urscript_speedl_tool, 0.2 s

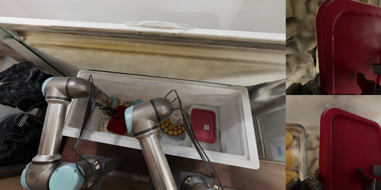R -232 1205 230, -45 85 -28, -86 -33 39, 74. L -348 1226 263, 46 65 -60, 75 -65 -14, 76. Camera 1456, -6 92 38, 100 7 0

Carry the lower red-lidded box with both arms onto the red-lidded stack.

speedl(in_tool([0.016, 0.007, -0.037, 0.00, 0.00, 0.00]), a=5) # right
rq_move(155) # right
speedl(in_tool([-0.015, 0.031, -0.021, 0.00, 0.00, 0.00]), a=5) # left
rq_move(150) # left
